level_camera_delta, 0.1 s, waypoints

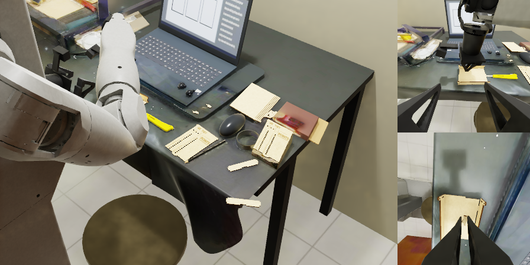R -259 979 1266, -12 99 5, 52 2 85, 11. L -345 895 1182, 57 40 72, 78 1 -63, 89. Camera 1025, 0 68 73, 100 1 0

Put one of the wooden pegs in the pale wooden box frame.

R502511500499501500489 L500500500
